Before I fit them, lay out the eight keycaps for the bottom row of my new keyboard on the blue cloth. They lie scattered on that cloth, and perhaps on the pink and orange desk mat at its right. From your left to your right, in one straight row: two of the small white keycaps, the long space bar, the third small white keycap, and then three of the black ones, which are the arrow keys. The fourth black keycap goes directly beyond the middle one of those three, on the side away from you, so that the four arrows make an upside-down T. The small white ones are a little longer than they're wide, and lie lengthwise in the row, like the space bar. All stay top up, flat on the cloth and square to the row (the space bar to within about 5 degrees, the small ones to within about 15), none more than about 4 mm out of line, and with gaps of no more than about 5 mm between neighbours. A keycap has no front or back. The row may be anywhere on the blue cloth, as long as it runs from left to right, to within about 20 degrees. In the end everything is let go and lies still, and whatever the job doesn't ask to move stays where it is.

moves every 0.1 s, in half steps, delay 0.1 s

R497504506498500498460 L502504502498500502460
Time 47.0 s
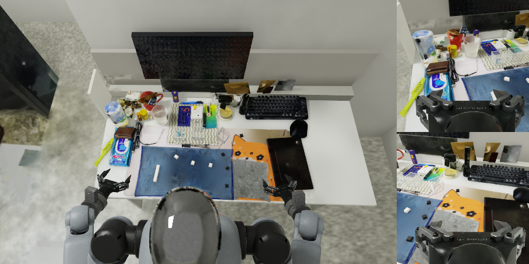C566 R585803332481561577597501523103e576758188 L414801334523557579596499473102e414752186

R495506513498500498460 L506508501498500502460
R487510530496498498460e547506523 L515512504494498503460e470486505
R484518540492498497460e564512537 L519520506490498503461e457486511
R475526553488498497472 L531528507488500503473
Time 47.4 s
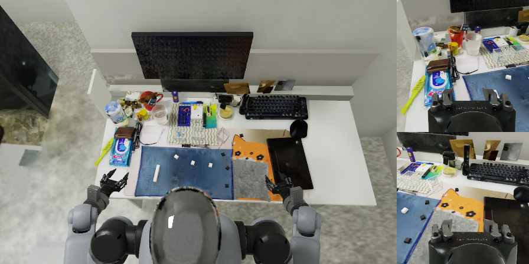C566 R584805336482563575597500523057e584758193 L415803335520560577597500475056e410751188

R472530561488498497483 L533532509486498503485
R467540566483494494495 L539534512484498504500e432500541
R465546572479496494500e686424661 L542536516482498504500e364454567
R466548580479494492500e649438691 L545546509478498504500
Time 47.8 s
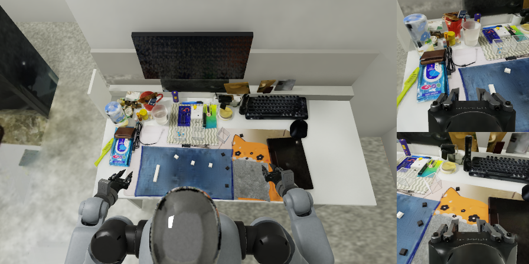C566 R578811349483571569598501522035e612752211 L421810337517568571597499478035e399751196

R469548586481494490500 L547552505477498507500
R472548592481496490500 L547550509479498506500e386478641
R470546596481498492500e535482693 L546550513479498506500
R474544599479498492500e516474691 L542550514479498506500
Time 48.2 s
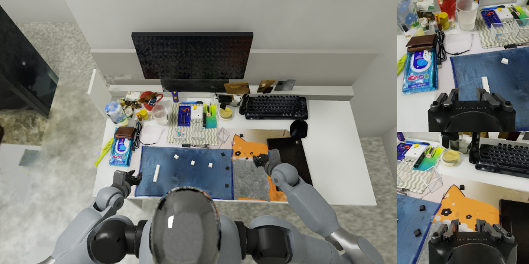C566 R571821365485580558597501524035e632745247 L430820339512579559598499481035e373744219

R473548607479498490500e499464701 L542550516478498504500e464524637
R476548615479500488500e484454707 L538548514480496504500e481526627
R477548621477500488500e466448709 L534546516481496506500
R482544619479498488500e454442694 L534542515482498504500
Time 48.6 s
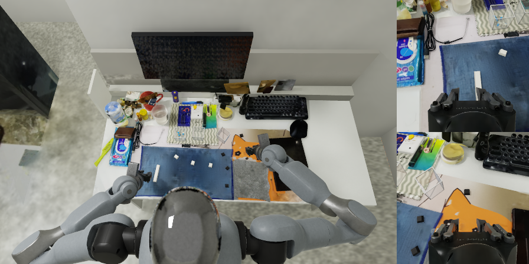C566 R564829378485587547597503525035e632741276 L438830341508588547599500484035e367750245

R490536614482500486500e444440673 L530536515484498502500e513530581
R498524591489500489500 L521532510486498503500e511520567
R497520565491500493500 L517526512490498503500
R498518536491500495500e468472558 L515520508492498501500
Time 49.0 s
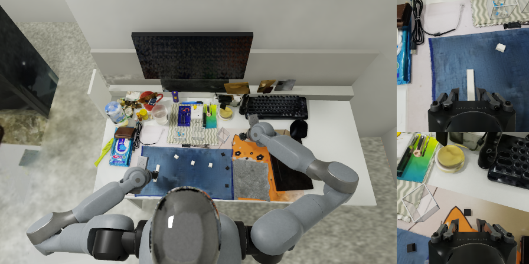C566 R560835395490592538597501525035e624734303 L444836343506592538599500485035e369756259

R497510526 L509514505
R499504512 L502506504e496490523
R500504504e497490508 Le494486519
Re499490506
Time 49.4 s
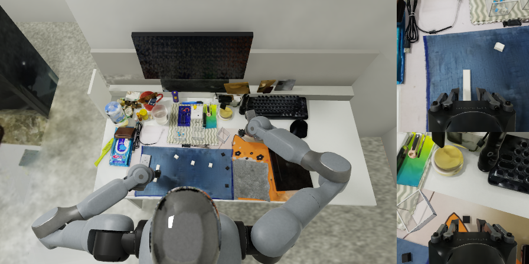C566 R559838400492594534597499525035e619731311 L446839344506594534599499486035e370758264

hold
hold
hold
L500514498
L500526498498498500500
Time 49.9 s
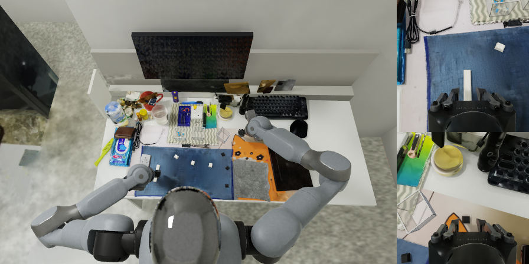C566 R559838400492594534597499526035e619729312 L446839344506594535599500486035e370757265

L500530496
L500526498e492482523
L500520496e485472530
L494514501
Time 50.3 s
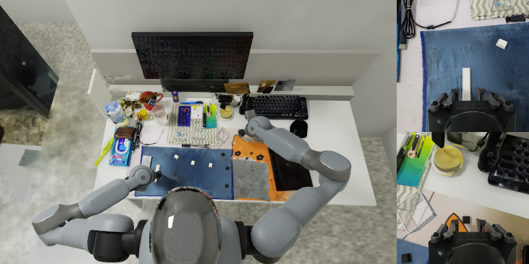C566 R559838400492594534597499525035e618729312 L446844344505594534599499487035e370757267

L500506500500500502475
L498502500502500502475e497494508
L502500500502500500481e497492506
L500500500500500500494
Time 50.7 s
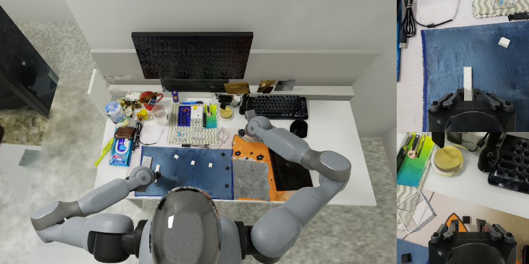C566 R559838401492594534597499525035e618729312 L446845344505594534599500487016e369754269

L502500500500500500494
L500500500500500500494
L500486500500500500504
L500474500
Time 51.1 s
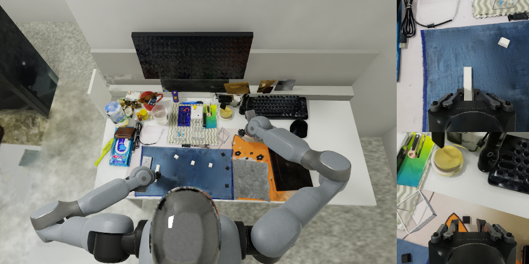C566 R559838401492594534597499525035e618729312 L446845344505594534599500487016e369754270

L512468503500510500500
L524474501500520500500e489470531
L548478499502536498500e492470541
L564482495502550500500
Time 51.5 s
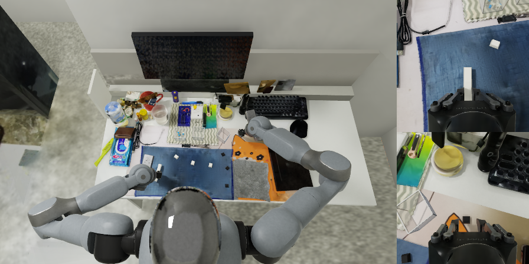C566 R559838401492594534597499525035e618729312 L449840344508594533597500476013e368750275

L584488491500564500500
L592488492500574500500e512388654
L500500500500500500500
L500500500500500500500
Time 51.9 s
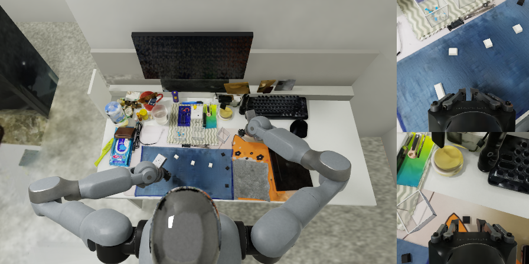C566 R559838401492594534597499525035e618729312 L464837342521593528582498443010e368740290

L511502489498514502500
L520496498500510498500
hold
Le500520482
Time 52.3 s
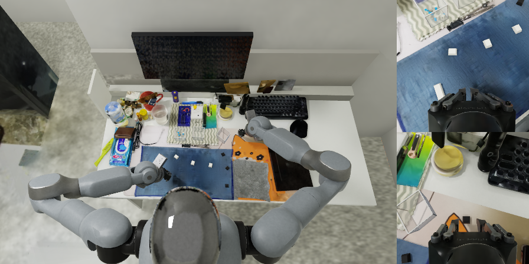C566 R559838401492594534597499525035e618729312 L465837342522593528582498443010e368737292

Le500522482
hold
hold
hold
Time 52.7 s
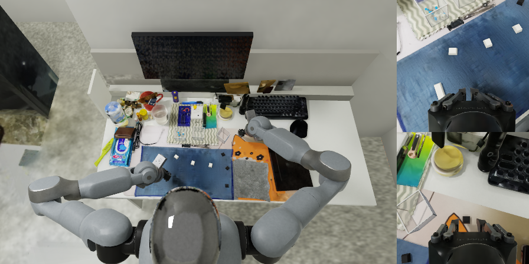C566 R559838401492594534597499525035e618729312 L464837342522593528582498443010e368739290

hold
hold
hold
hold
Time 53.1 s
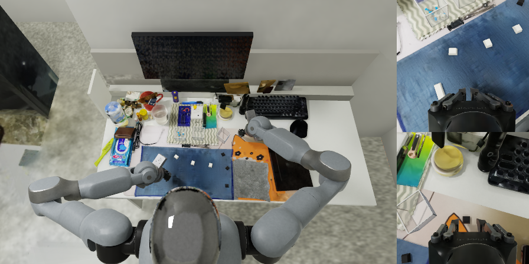C566 R559838401492594534597499525035e618729312 L464837342522593528582498443010e368739290

hold
L484504502500488502524
L466508504502478504524
L446512504500464502518
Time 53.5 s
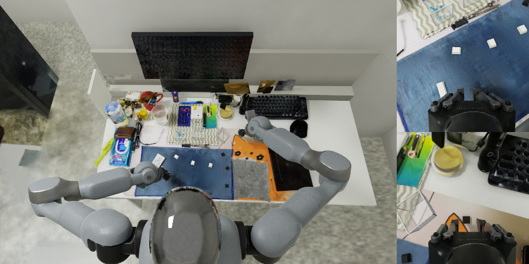C566 R559838401492594534597499525035e618729312 L462838343519593530585500448022e367739289

L434514503498454500505e486480483
L440512504498460500500e489480489
L452510503500470502500
L474504503500484500500
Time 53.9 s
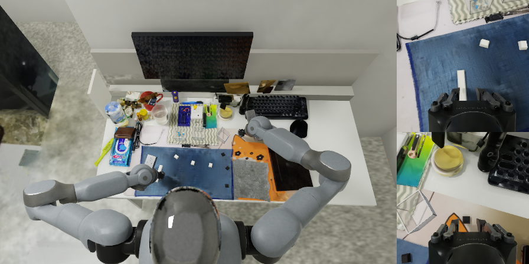C566 R559838401492594534597499525035e618729312 L451840344510594534596500473033e365737286

L492502497
hold
hold
hold
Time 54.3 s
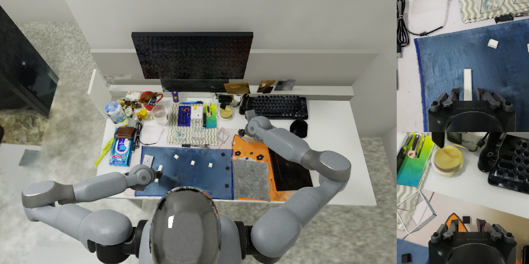C566 R559838401492594534597499525035e618729312 L449841344508594534597500477033e365737285

L500514500
L500526500
L500526498
L500518496
L500508498500498500476
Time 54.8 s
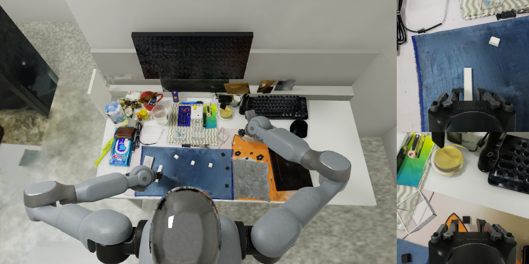C566 R559838401492594534597499525035e618729312 L449844344508594534597500477033e365738286

L500504498500498500476
L502502498500500500482
L502502498500500500495
L502502498500500500495
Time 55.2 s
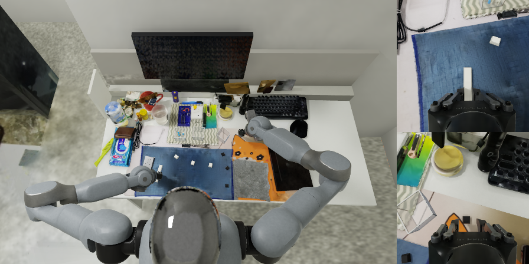C566 R559838401492594534597499525035e618729312 L449845344508594534598500478015e365738286

L500502498500500500495
L500488498500500500504
L500474498
L512468501500510500500
